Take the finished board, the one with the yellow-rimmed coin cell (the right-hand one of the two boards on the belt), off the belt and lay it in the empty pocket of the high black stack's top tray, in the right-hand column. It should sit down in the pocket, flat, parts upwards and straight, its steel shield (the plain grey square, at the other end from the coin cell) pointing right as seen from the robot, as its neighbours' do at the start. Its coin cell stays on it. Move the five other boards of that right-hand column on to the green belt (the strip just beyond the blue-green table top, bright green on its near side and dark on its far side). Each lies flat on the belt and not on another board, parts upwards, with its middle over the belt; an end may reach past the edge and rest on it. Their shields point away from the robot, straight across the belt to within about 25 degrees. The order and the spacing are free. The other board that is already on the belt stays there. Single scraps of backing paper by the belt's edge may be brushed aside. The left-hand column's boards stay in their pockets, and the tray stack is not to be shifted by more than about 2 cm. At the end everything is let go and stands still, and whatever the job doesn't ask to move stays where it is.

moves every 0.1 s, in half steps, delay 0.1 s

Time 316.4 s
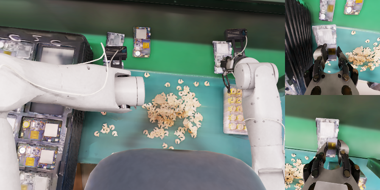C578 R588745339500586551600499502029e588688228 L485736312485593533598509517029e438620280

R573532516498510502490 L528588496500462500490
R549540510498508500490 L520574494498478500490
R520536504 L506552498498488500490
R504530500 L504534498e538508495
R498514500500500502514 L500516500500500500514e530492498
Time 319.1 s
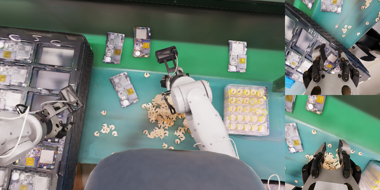C578 R518742319484586549594499533038e566695219 L439709271531591527542512410038e418573255

R379498463498484502500 L408506399500554502500
R381502463498484502500 L406508401500556504500
R399502470500488500500e446496498 L417510408498550502500
R414502475500490500500e452496498 L425512417498544502500e478536522
R440514481498492502500 L449520442498530502500e473536518
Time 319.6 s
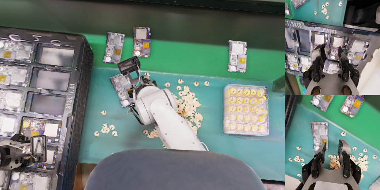C578 R494742312478586547590500543038e556695219 L421710250540591511498513401038e418577258

R463524487 L469528464498516500500
R487520493 L487518483500508500500
R495508492 L496506494
R500502498
hold
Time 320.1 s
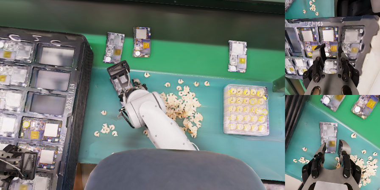C578 R490745311477586546590500544038e552695219 L417714246540591508491513401038e413583261

hold
R502518498 L498516496
R502534498500498500500 L498532494500502500500
R502540496 L500536496
R504534496 L502530500
R504522498 L502520500
R502516498 L502512500
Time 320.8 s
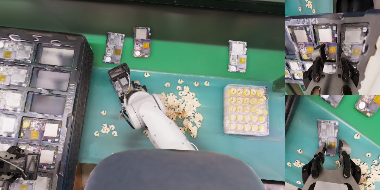C578 R490752311476585546589500545038e553695219 L416721245540591508490513401038e410588262

R502510498 L500508502
R500508498 L500506502
R500504498500500500461 L502504502500500500462
R500502498498500500461 L502502502500500500462
R500502498498500500472 L502502498498500500471
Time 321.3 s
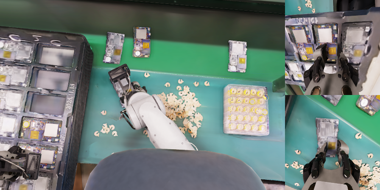C578 R490753311477586546589500545029e552695219 L416722245540591508490513401030e409589263

R500502500500500500472 L502502498498500500471
R502502500500500500472 L502502498500500498471
R502494500 L502494498
R500486500 L502486498
R500470502 L502472498
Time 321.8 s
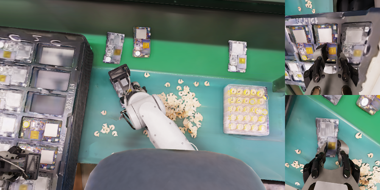C578 R490752310477586545589500545029e553695219 L416720245541591508490513401030e410588262

R500458502 L500462500
R500454506 L500460502
R498456506 L500462502
R498472506 L500478502
R498486504 L498492500
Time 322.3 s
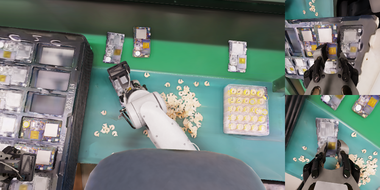C578 R490744310476586545589501545029e553695219 L416712245540591508490513401030e414581260

R500496502
R500496502
R500496502
R500496502
hold
hold
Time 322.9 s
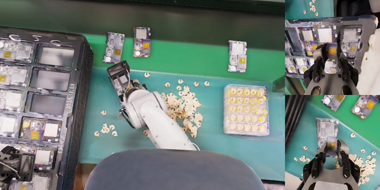C578 R490743310476586546589500545029e553695219 L416712245541591508490513401030e415579259

hold
R517498509500506500490 L512494525498486502490
R533496515500512500490 L524488548498472502490
R554496524500514500490 L542480575504460500490
R566496527500514500490 L549478586502450500490
R583498532500516500490 L562478596502448500490
R593496537500516500490 L572480599504446500490
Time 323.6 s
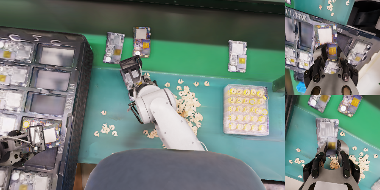C578 R506742317482586548594500533029e558695220 L427708266531592524536512407030e418572254

R599498538500516500490 L583486592502446498490
R599500538500516500490 L589492587502446498490
R599502538500516498490 L601498582502446498490
R599502540500516498490 L610504578500446496490
R599504540500514500490 L618514571500448494490
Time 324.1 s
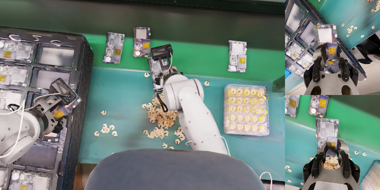C578 R528742325489586550598500521029e565695221 L446707286514592537576514436030e420573255

R599504538500514500490 L620522569500448496490
R601504538500516500490 L617536559498446496490
R599504538500516500490 L615546555498446494490e539606583
R601504538500516500490 L604562544498444494490e554616576
R599504538500516500490 L593574539498442496490
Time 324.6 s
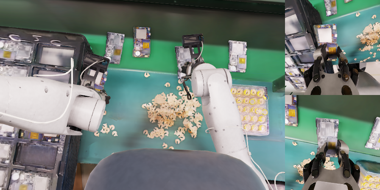C578 R552744334495586551600500509029e572693226 L471716303495591540598512484030e428594271

R597508539500516500490 L581594530496444498490
R593512537500514500490 L572606525498444496490
R579520530498512500490 L557612516498448496490e594610517
R564528523498510500490 L547612512496454498490e594598501
R537532515e495494514 L529590514500472502490
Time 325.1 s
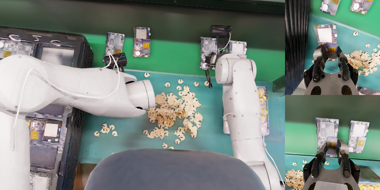C578 R574749343502586551600500498029e576689232 L488743310478592532593511534030e447623280

R521532506 L516572505500484500490
R504526502 L506550500498492500490
R500520500 L502534498e530514494
R498510502500502500514 L500518498500498500514e522500496
R498504502500502500511 L496504500500500502510
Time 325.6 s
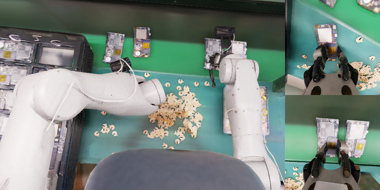C578 R576754343502586551600500496033e576689233 L490753310476592530591511539035e456632279

R498500502500500500509 L498500502500500500507
hold
hold
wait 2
R492486497 L492472499500504500500
R488470495500498500500 L486446499500510500500
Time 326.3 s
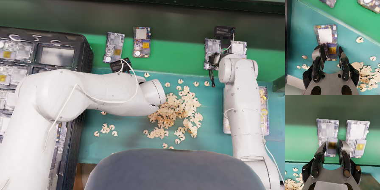C578 R576753343502586550600500496038e575689233 L489752310476592530592512538039e454627279

R465466489502494500500 L468414500504528500500
R450474480502492500500 L451396494504544500500
R427484469500488502500 L429386489504554500500e427358486
R415490464500486502500 L419384488504558500500e419354466
R409494463500484500500 L403388489506556502510
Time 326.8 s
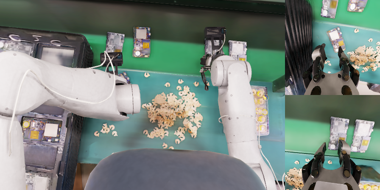C578 R562746339498586551600500504038e573691228 L476726308492592539599510497039e439602276

R407496461500484500500 L397394494506552500510
R405496461500484502500 L389402495504548500506
R405494461500484502500 L383406497504546500500
R407492463500486500500 L387428467504550500500e410426395
R407490463500486500500 L391444440506554500500e418444394
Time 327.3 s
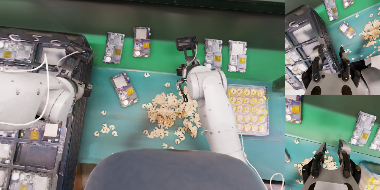C578 R539744330492586551598499518038e567694223 L451703305515590541585509448047e420575257

R405488461500484502500 L418476400502554496500
R407484461500484502500 L435492383504552496500
R407486463498486502500 L453512365500550496500
R407488463500486502500 L463520364500546498500
R407492463500484502500 L471526362498546498500
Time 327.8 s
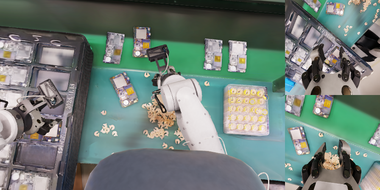C578 R516741321485586549595500531038e560695220 L436702274537588530548509413047e409569243

R407498461498484500500 L471526362498546496500
R411502463500486500500e459498489 L471526360496546496500
R415508464500486502500e461498487 L471528358496546496500
R429512467498488502500 L476528371496542496500
R444514474498490500500 L477526385496536498500
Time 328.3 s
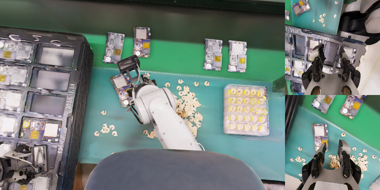C578 R495741313478585547591500542038e553695218 L430708240549587510505508400047e406575247

R465520483 L486528423496524498500
R479526490 L490534453496512498500
R494518494 L496520480500506498500
R498508494 L502506494
hold
